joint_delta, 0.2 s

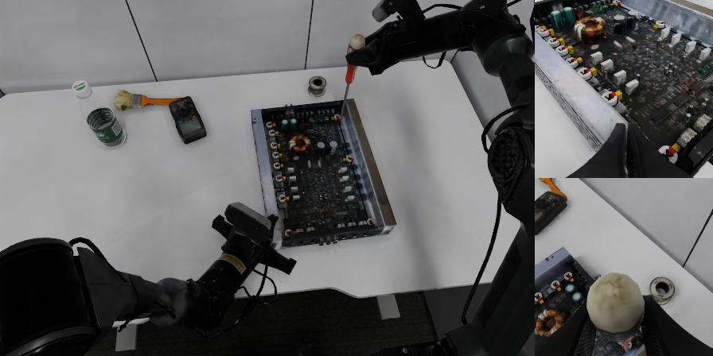R joints -9 124 -109 51 62 -80, 539 -251 223, 47 62 -62, 79 -61 -1, 28. L joints -68 120 -44 -37 -50 15, 272 -61 62, 72 -53 -45, -60 -80 0, 0. Camera 16 -33 700, 48 -4 -87, -9 -100 0

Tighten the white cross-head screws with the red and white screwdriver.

R495509491524505488472 L503514511500532502500
